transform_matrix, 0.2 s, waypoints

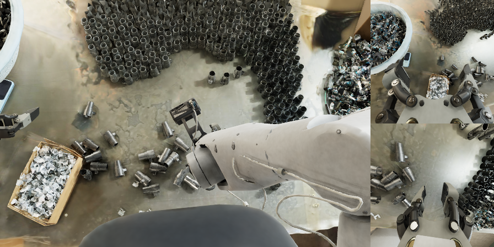R 412 -84 85, 45 -2 -89, 39 -90 22, 40. L 460 351 282, 80 -21 -57, -25 -97 1, 121. Camera 181 -8 935, 31 -2 -95, -6 -100 0
right matrix: 0.804 0.387 0.451 0.412 0.444 -0.896 -0.022 -0.084 0.396 0.218 -0.892 0.085; gripper: 0.040
left matrix: 0.550 -0.246 0.798 0.460 -0.132 -0.969 -0.207 0.351 0.825 0.009 -0.566 0.282; gripper: 0.121

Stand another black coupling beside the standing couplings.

right matrix: 0.816 0.508 0.278 0.369 0.545 -0.835 -0.075 -0.062 0.194 0.212 -0.958 0.080
